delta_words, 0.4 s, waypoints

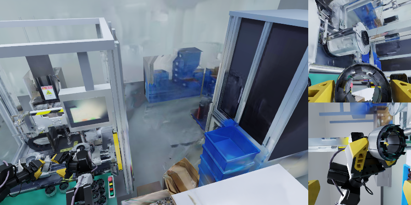R -545 816 644, -100 0 5, 0 100 -2, 94. L -649 853 663, 43 30 85, 42 -90 11, 59. Camera 1104, 0 53 85, 100 0 0

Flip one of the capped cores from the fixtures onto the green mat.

R down 2 away 2 cw 1 L right 14 up 24 near 23 tipaway 3 ccw 1 tipright 17 close 42
